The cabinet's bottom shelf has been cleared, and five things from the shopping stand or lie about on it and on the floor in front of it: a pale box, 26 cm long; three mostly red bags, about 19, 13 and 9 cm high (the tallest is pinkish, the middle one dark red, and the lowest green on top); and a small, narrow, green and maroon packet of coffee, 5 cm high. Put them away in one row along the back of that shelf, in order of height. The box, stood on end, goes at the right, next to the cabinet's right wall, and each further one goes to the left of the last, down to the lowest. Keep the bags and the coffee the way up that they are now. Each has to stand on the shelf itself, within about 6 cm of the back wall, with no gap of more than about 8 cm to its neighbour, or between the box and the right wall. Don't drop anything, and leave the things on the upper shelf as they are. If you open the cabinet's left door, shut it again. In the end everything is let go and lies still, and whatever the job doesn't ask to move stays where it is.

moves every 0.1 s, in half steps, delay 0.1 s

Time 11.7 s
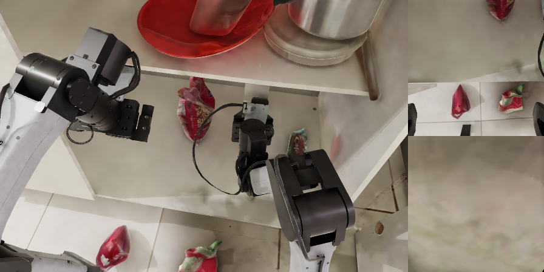C554 R533672401514517598599492487053 L457629348503590544599503487098

R548442577519502507490
R551442574519502507490
R553440572519502507490
R562440566519504505490
R565440560519504503490
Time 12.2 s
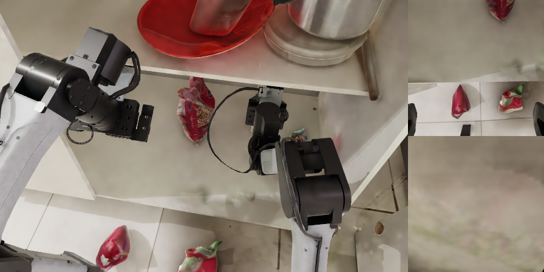C554 R544673415518515597598494483053 L457629348503590544599503487098

R566438555519504503490
R573438548518504501490
R577438544518502501490
R556438531516500499490
R555440527516500497490
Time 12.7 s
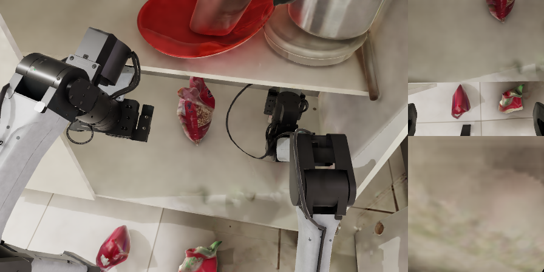C554 R560673423522514597598496478053 L457629348503590544599503487098

R555442525515500495490
R555452525515500495490
R563462522515504495490
R550474518516504497490
R533478517516502497490
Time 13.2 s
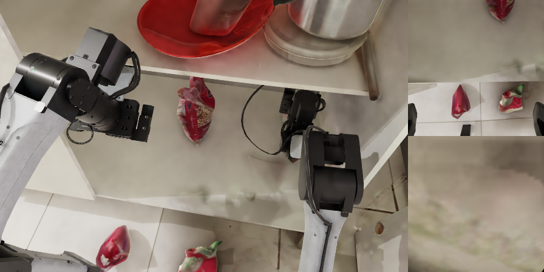C554 R572677425525515596597495476053 L457629348503590544599503487098

R515464516518500497490
R507466515516498497490
R506474511514498498490
R506480511512498498490
R506482509510500498490
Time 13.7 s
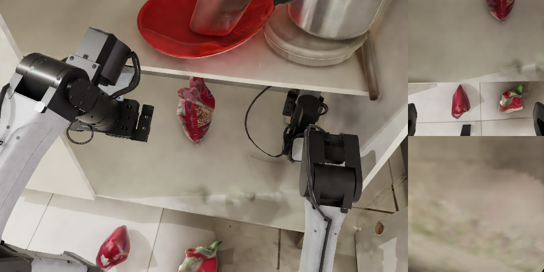C554 R574679426526512596597495475053 L457629348503590544599503487098

R506486509510500498490
R505492507508500499490
R505498507506500499490
R505502505
R507502505
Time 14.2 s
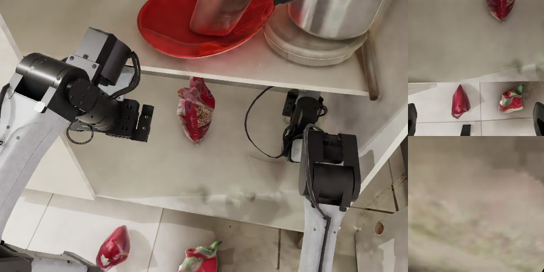C554 R574680427526509596597495475053 L457629348503590544599503487098

R505502505
R507500503
R505500503
R505500503
R505500503
R505500503
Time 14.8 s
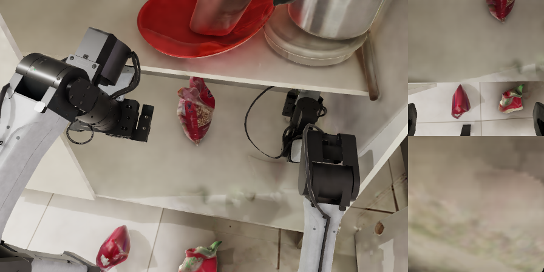C554 R574680427526508596597495475053 L457629348503590544599503487098

R504500501
R504500501
hold
hold
hold
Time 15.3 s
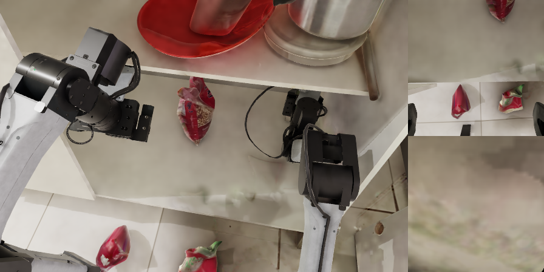C554 R574680428525507596597495475053 L457629348503590544599503487098

hold
R502500498500500500529
R502500498500500500529
R502500498500500500523
hold
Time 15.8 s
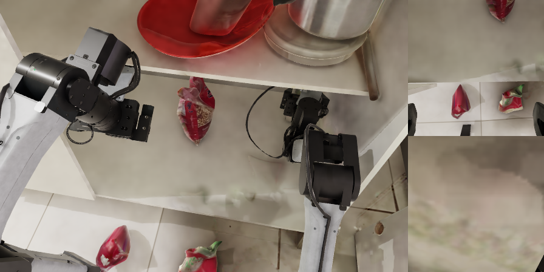C554 R575680428526507596597495475081 L457629348503590544599503487098

R494500499
R494500499
R487498474 L509518519510502498500
R481496447 L519536537520502497500
R476498423 L522548543526504496500
R475466417 L519548539528506497500
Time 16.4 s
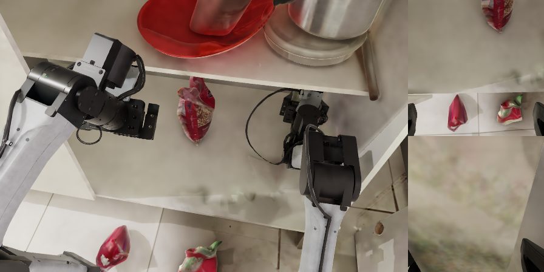C554 R575685422526510596597495475081 L460634354506586550599501487098

R474438419508502499500 L519544537530506497500
R470436420508500499500 L518546535528506499500
R466444421502498500500 L520548535528506499500
R470448420496498501500 L521548537528506499500
R472438420494498501500 L520548535530506499500
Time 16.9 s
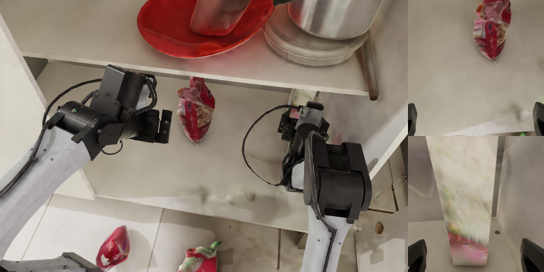C554 R571682405525512596597495476081 L466646365513573567599497484098

R472432422494498501500 L522548535531506501500
R474430421494498501500 L522550533529506501500
R474436421492498503500 L523550537529506501500
R476438421492496503500 L523560539527506501500
R474436421492496503500 L525568538523506502500
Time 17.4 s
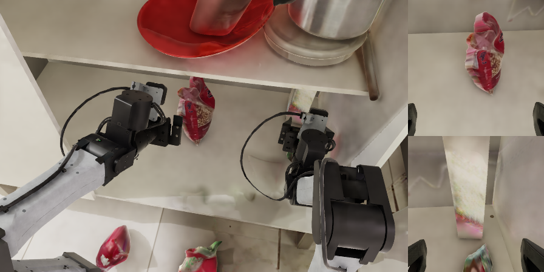C554 R567673389523521595597494477081 L472656375520552583598495480098

R475436423492496503500 L527570538521506502500
R475434423492494503500 L527566540523506502500
R473432428492494503500 L527566540525506502500
R474432429492494503500 L529566540525506502500
R474430433494494503500 L529570540523506502500
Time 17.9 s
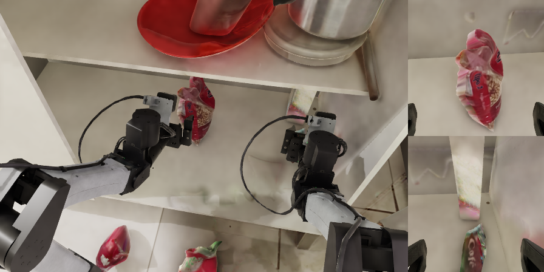C554 R564662374522533592598493479081 L478667387525530592597494476098

R475426437494494503500 L530570542523508502500
R474416444494494503500 L525566538522506500500
R475400452497494505500 L521560537520504499500
R476390455501494504500 L515532526514504500500
R478394453501494504500 L513504518508502501500
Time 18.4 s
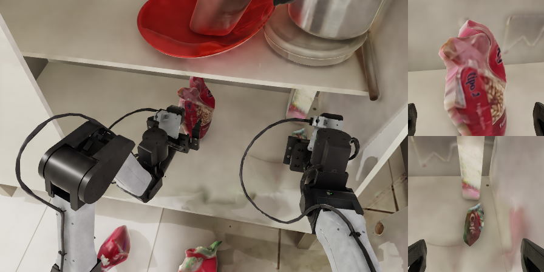C554 R561653361519547586598493483081 L482682395527514595596495473098

R475400452499494504500 L510480512508502501500
R475402452497494505500 L508476513510502498500
R475402452497494505500 L506478511508502499500
R475402450499494504500 L508480511508502499500
R473404450499494504500 L505488507
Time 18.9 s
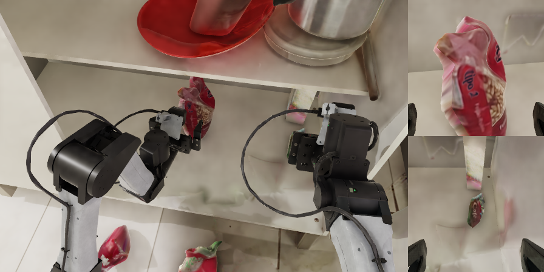C554 R558638351515557581599494486081 L483682396528511595596495472098

R473406448497494505500 L503494506
R474410446497496505500
R475414448497496505500
R482442467
R485450470498498502500
